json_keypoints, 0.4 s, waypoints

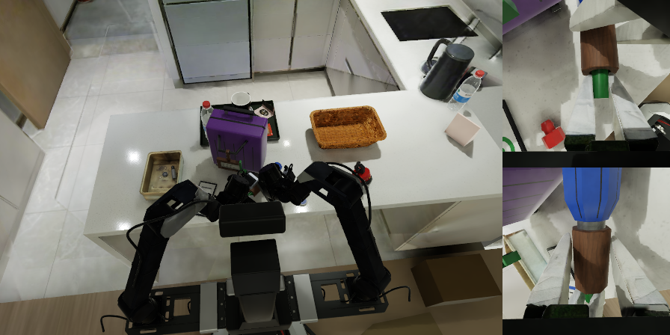R 386 -47 64, 58 34 -74, -58 -47 -66, 35. L 341 -5 78, 53 -43 -73, -69 -71 -8, 14. Camera -155 9 1018, 55 -3 -83, -9 -100 -2
{"right": {"points": [317.3, -88.1, 153.1, 402.4, -34.5, 82.1, 370.6, -60.5, 45.7]}, "left": {"points": [277.4, 47.6, 165.7, 329.2, -16.8, 77.0, 353.0, 7.7, 79.7]}}

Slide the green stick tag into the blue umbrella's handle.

{"right": {"points": [317.1, -88.0, 153.2, 391.8, -42.2, 70.6, 380.3, -51.8, 57.3]}, "left": {"points": [279.1, 47.4, 165.3, 318.6, -29.6, 75.0, 367.2, 20.9, 80.5]}}
